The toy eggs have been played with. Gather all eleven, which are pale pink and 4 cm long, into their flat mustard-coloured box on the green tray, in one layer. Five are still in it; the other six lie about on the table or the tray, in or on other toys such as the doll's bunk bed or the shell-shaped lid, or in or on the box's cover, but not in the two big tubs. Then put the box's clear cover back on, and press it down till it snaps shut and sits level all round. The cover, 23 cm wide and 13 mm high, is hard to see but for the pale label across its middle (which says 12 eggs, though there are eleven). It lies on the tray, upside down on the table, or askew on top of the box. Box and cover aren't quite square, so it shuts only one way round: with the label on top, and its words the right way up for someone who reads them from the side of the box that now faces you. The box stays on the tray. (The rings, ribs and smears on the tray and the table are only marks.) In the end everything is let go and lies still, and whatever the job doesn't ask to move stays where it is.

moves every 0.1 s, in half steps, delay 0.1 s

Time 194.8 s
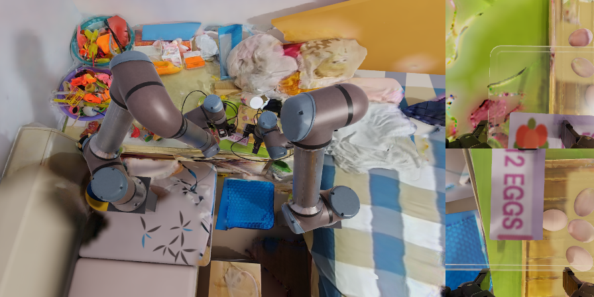C570 R551811369500600504532496595088 L507807382515599500595485472087

R465498490504500502500 L475494486504500500500
R465498490 L477494488
R467498492 L479494487
R469498492 L481494489
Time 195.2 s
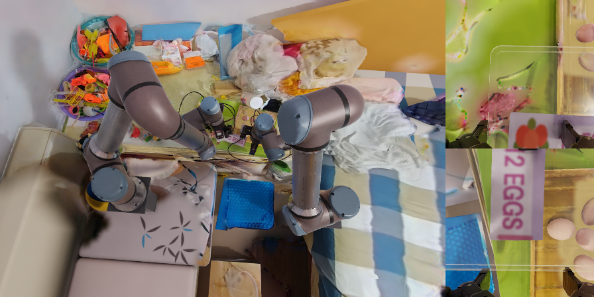C570 R548811367500600505532495595088 L503807381515599501595486472087

R473498494 L483494489
R476498496 L485494491502500498500
R478498496504500502500 L487494491
R478498498 L489496493
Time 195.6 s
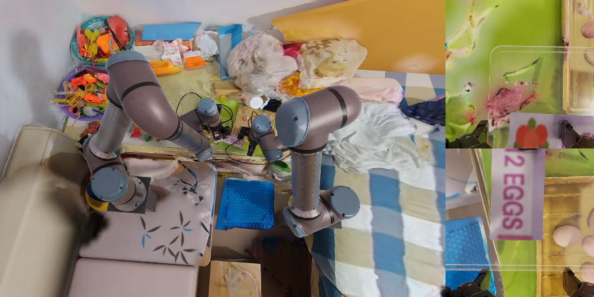C570 R545812366500600506532495595088 L501807380515599501595486472087

R480496497 L489496493
R482496497 L491496493502502498500
R484496499 L494496494
R486498499 L496496494
